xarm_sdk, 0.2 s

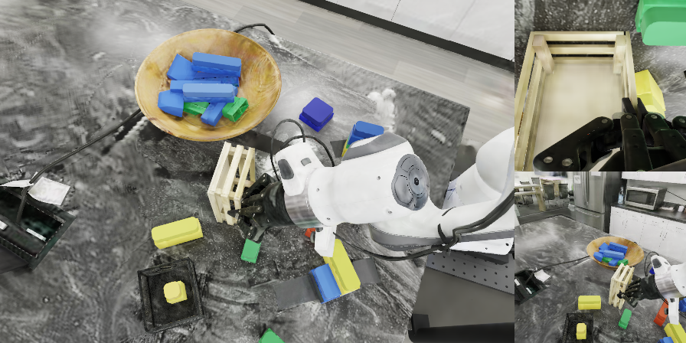R 490 229 90, 68 5 -73, -7 100 0, 6. Camera 385 428 697, 13 -43 -89, -95 -31 1
arm.set_servo_cartesian([489.8, 229.1, 90.1, 179.7, 43.0, -176.1])
arm.set_gripper_position(58)

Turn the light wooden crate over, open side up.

arm.set_servo_cartesian([490.6, 230.2, 90.1, 180.1, 43.0, -175.4])
arm.set_gripper_position(3)
